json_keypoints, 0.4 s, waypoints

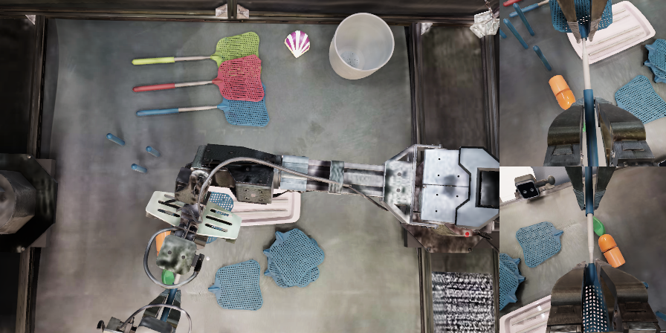R -74 73 152, -58 18 -80, 30 95 -1, 8. L -164 103 140, 68 -26 -69, -34 -94 1, 11. Camera 0 -9 854, 10 -4 -99, 1 -100 4
{"right": {"points": [-5.2, 51.9, 248.0, -78.7, 59.9, 152.5, -70.2, 86.6, 152.3]}, "left": {"points": [-245.6, 134.0, 222.7, -169.2, 88.7, 140.5, -158.5, 117.9, 140.3]}}

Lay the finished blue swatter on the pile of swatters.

{"right": {"points": [-4.7, 51.8, 247.9, -77.0, 63.8, 152.5, -71.0, 82.8, 152.3]}, "left": {"points": [-237.9, 131.6, 226.6, -159.5, 91.8, 144.3, -152.7, 110.6, 144.2]}}
